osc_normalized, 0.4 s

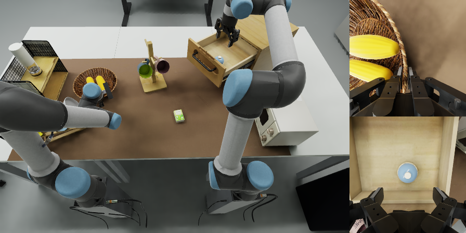R 668 -315 368, -1 0 -100, -83 -56 1, 83. L 529 408 77, 48 22 -85, -78 -33 -53, 9. Camera -193 -9 1022, 52 -3 -85, -4 -100 1

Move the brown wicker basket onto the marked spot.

[0.000, 0.000, 0.000, 0.000, 0.000, 0.000, -0.96, 0.000, 0.003, 0.002, 0.000, 0.000, 0.000, 1.00]
